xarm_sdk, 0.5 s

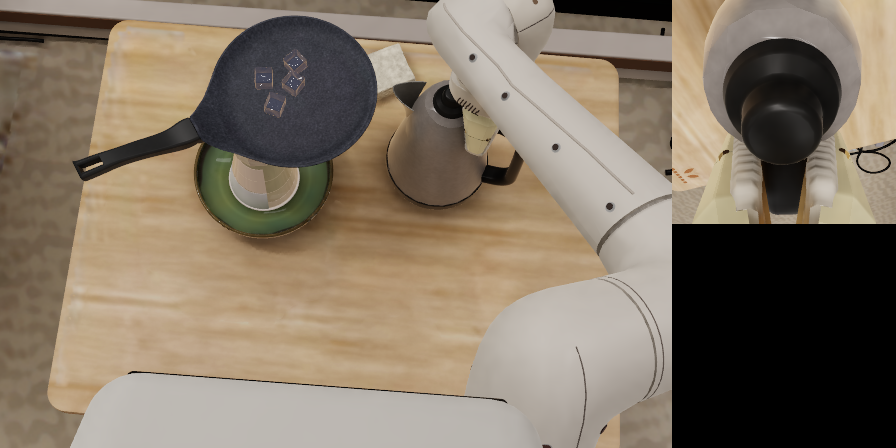R 632 -188 198, -5 -10 -99, 94 -35 -1, 43. Camera 147 -27 1333, 29 2 -96, 7 -100 0
arm.set_servo_cartesian([632.5, -187.7, 197.6, -179.5, 6.3, 69.7])
arm.set_gripper_position(250)

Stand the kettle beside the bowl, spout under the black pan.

arm.set_servo_cartesian([645.5, -173.8, 199.3, -179.6, 6.4, 91.2])
arm.set_gripper_position(0)
